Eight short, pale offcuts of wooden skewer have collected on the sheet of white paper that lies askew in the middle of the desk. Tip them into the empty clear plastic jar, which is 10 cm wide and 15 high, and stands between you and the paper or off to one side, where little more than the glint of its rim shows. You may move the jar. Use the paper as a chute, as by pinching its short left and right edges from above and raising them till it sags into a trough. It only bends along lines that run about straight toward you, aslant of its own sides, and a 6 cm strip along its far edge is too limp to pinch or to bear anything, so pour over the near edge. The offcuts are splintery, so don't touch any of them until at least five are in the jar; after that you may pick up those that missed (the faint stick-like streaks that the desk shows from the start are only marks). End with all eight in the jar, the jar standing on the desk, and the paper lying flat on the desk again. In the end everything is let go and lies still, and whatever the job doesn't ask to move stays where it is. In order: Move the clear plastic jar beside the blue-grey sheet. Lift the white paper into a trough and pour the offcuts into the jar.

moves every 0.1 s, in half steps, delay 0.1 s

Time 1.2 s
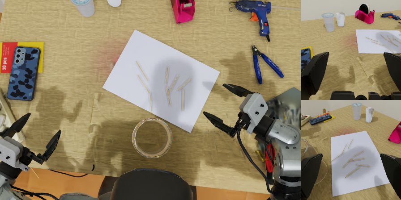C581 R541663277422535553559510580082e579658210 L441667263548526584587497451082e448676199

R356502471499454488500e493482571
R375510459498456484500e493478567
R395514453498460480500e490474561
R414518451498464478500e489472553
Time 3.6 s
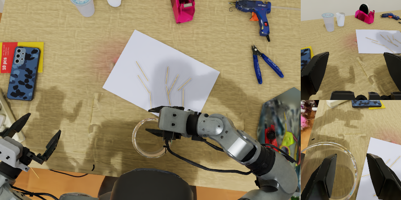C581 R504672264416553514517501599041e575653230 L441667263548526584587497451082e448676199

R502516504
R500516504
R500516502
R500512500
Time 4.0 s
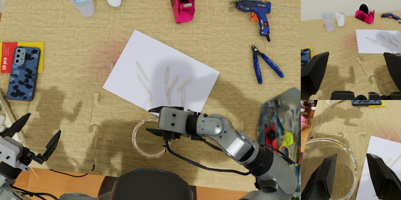C581 R504675265417553514517501598041e575654229 L441667263548526584587497451082e448676199

R500508500502500500460
R500502502502500500460
R500502502500500500474
R502502500500500500494
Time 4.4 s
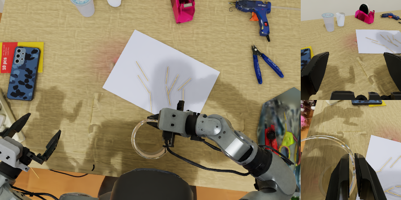C581 R504676265417553514517501598005e575654229 L441667263548526584587497451082e448676199

hold
hold
hold
hold
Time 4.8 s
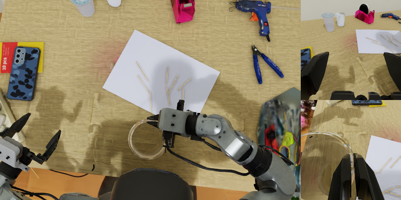C581 R504676265416553514517500599003e576654228 L441667263548526584587497451082e448676199

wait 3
R513484507500504500497
R525466511500508500497
R546456517498514502497
R554450520500518504497
R561454524500520504497
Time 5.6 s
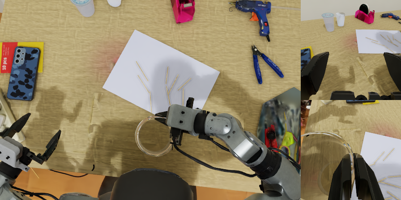C581 R511672267419555520524500597003e578651226 L441667263548526584587497451082e448676199

R563466528503520506497
R570478531503522506497
R572484533505522506497
R574482536504522504497
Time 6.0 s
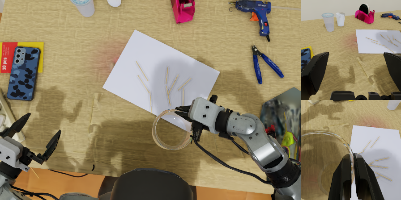C581 R523669271422555530537502593003e582647219 L441667263548526584587497451082e448676199

R574482538506522503497
R576484538506524501497
R578486538506524501497
R580486538506524501497
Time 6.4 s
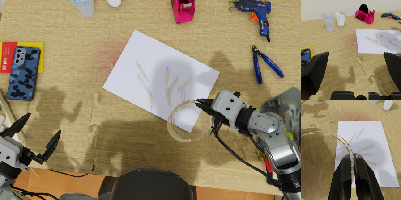C581 R536669276427555541550502587003e584645214 L441667263548526584587497451082e448676199

R580486538506524501497
R582486536506524501497
R582486536504526502497
R582488536504526502497
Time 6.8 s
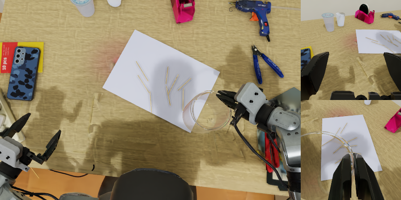C581 R550668281433554551562502579003e584644213 L441667263548526584587497451082e448676199

R584488535504526500497
R584486535506524499497
R584488535504524500498
R582496534504524500498
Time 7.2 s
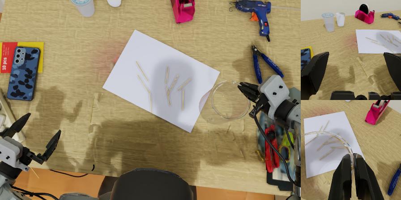C581 R564668287442554561573501568003e584643214 L441667263548526584587497451082e448676199

R580506530502524500498
R573508527502522500498
R552504521502516500498
R542508516502512500498
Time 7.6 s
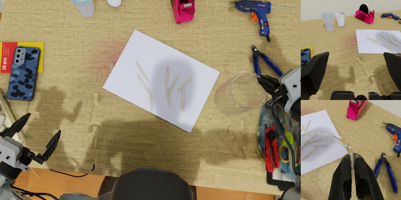C581 R577669292451554568582501558003e583644217 L441667263548526584587497451082e448676199

R533512513504508500498
R532512515504508500498
R526508513504506500498
R521504510504506500498
